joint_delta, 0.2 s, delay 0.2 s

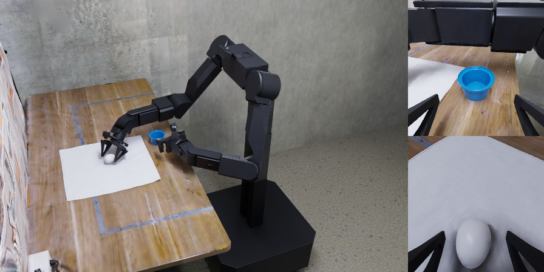R joints -44 0 13 -48 -10 26 44, 770 -47 30, 60 44 -67, 59 -81 -1, 79. L joints 19 -21 -37 92 32 -41 -16, 490 -36 76, 24 -96 -17, -97 -24 0, 99. Torso joints 40. Base. Camera 947 1602 1243, -31 -77 -56, -93 37 0

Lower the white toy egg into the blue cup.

R499499514502489491493478 L500500500500500500500501 B500500500
